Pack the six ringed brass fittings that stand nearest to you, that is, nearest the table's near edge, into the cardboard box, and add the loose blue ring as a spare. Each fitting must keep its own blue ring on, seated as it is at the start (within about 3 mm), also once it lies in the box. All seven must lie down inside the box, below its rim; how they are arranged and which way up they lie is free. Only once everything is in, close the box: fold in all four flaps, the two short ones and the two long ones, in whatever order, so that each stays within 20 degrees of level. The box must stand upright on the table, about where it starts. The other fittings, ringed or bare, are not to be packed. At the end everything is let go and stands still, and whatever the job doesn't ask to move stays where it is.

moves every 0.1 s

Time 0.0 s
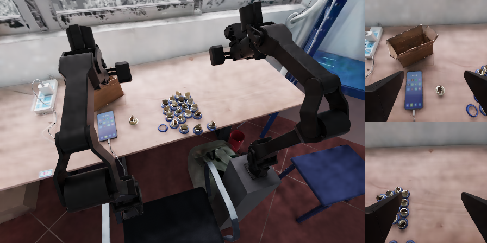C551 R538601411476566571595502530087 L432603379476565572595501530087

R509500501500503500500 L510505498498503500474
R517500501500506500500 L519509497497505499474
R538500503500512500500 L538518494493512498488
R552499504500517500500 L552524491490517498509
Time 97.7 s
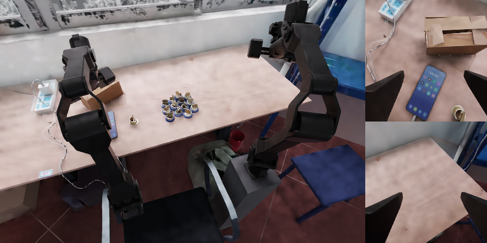C551 R582601415512566574598502482086 L408627388458583536568502574086

hold
hold
hold
hold
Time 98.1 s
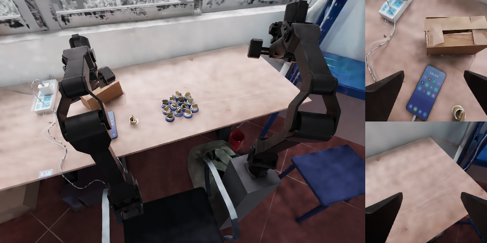C551 R582601415512566574598502482086 L408627388458583536567502574086

hold
hold
hold
hold
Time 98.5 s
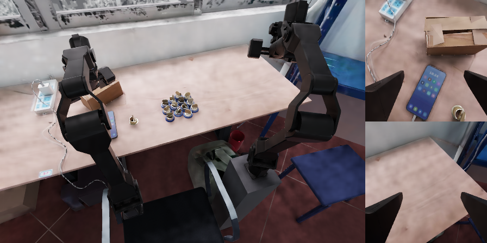C551 R582601415512566574598502482086 L408627388458583536567502574086

done
